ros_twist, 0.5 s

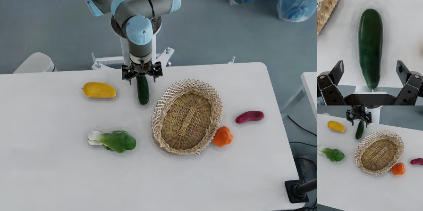R 334 200 55, 0 0 -100, 53 -85 1, 89. Camera 838 490 981, -42 -18 -89, -42 91 1

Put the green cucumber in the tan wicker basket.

twist: {linear: {x: 0.000, y: 0.001, z: -0.042}, angular: {x: 0.00, y: 0.00, z: 0.00}}
gripper: {position: 0.087}
